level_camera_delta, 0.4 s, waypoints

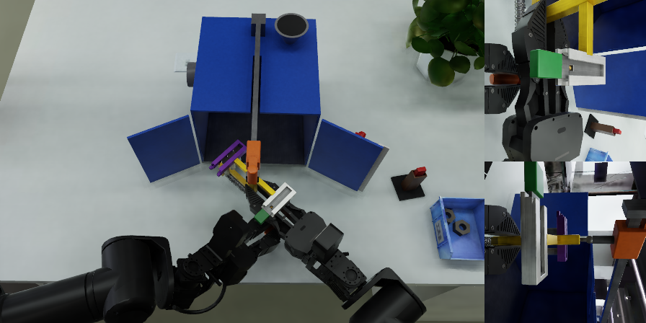R 11 767 336, -69 4 72, 72 -2 69, 13. L 49 811 264, 57 60 57, 70 2 -71, 13. Camera 871, -1 89 46, 100 1 0

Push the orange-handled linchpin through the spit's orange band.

R499500499499500500487 L500500500499501500512
